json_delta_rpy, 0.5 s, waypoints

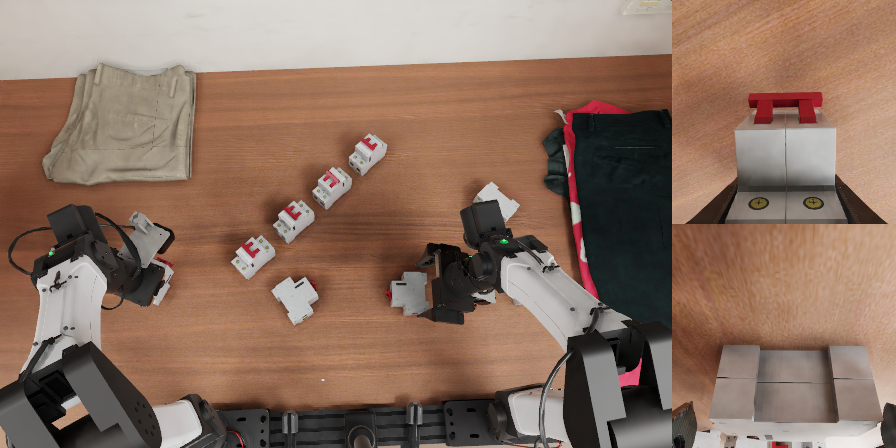R 226 -133 40, 3 50 -87, -100 4 -1, 90. L 259 355 67, 19 -6 -98, -42 -91 -3, 36. Camera 28 24 904, 36 0 -93, -4 -100 -1

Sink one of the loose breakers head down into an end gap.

{"right": {"position": {"x": -2.6, "y": 4.9, "z": -17.1}, "rotation": {"roll": 0.2, "pitch": 0.8, "yaw": -0.4}}, "left": {"position": {"x": -8.7, "y": -5.5, "z": -14.2}, "rotation": {"roll": -1.2, "pitch": 2.5, "yaw": -0.2}, "grip": 0.27}}
